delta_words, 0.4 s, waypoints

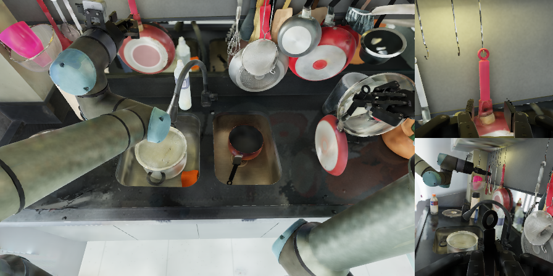R 405 424 401, -92 22 32, 30 -10 95, 16. L -242 329 630, 6 15 99, 99 9 -7, 43. Camera 922, 0 83 55, 100 0 0

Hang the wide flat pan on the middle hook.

R right 4 up 3 near 2 cw 1 close 16 L right 0 ccw 1 tipleft 1 close 1
